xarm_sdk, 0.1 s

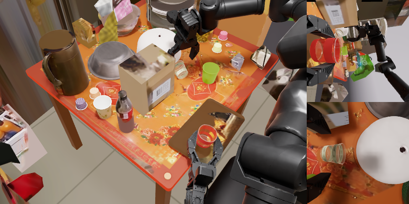R 528 -193 82, 10 -5 -99, -39 -92 0, 100. L 223 66 90, 48 -88 7, -86 -48 -14, 67. Camera 37 586 921, 40 -48 -78, -76 -65 0
right.set_servo_cartesian([528.4, -193.2, 81.9, 179.8, -6.4, -23.1])
right.set_gripper_position(788)
left.set_servo_cartesian([222.8, 66.5, 90.0, -63.1, -80.8, -178.0])
left.set_gripper_position(531)

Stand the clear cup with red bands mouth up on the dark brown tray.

right.set_servo_cartesian([528.3, -193.0, 81.8, 179.7, -6.4, -23.1])
right.set_gripper_position(789)
left.set_servo_cartesian([208.8, 55.3, 77.9, -17.0, -85.4, -223.3])
left.set_gripper_position(517)
